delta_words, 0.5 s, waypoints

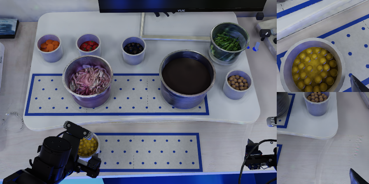R 319 725 283, -6 65 76, 100 0 8, 87. L -151 842 302, 28 72 63, 92 -1 -40, 87. Camera 857, 1 86 50, 100 -1 0

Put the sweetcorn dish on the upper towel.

R right 0 tipaway 0 open 1 L right 13 down 20 away 28 tipaway 1 close 3
